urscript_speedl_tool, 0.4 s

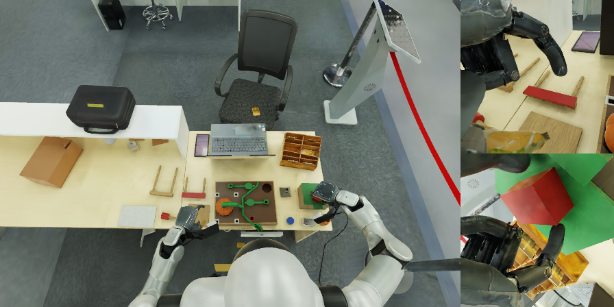R 434 1182 361, 4 98 21, -85 -7 52, 55, tips 25 100 130, 18 160 138, 2 107 74, -20 110 78, -39 109 74. L -135 1112 258, 34 92 19, 11 16 -98, 56, tips 55 -101 121, 63 -164 129, 28 -105 68, 7 -114 72, -12 -119 68. Camera 1291, -1 89 46, 100 1 0

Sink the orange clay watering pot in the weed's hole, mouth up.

speedl(in_tool([-0.008, 0.001, -0.092, 0.00, 0.00, 0.07]), a=5) # right
rq_move(89) # right
set_thumb([-0.001, -0.002, 0.001]) # right
set_index([0.000, 0.000, 0.000]) # right
set_middle([0.000, 0.000, 0.000]) # right
set_ring([0.000, 0.000, 0.000]) # right
set_little([0.000, 0.000, 0.000]) # right
speedl(in_tool([0.000, 0.000, 0.000, 0.00, 0.00, 0.00]), a=5) # left
rq_move(98) # left
set_thumb([0.000, 0.002, 0.001]) # left
set_index([0.000, 0.000, 0.000]) # left
set_middle([0.000, 0.000, 0.000]) # left
set_ring([0.000, 0.000, 0.000]) # left
set_little([0.000, 0.000, 0.000]) # left
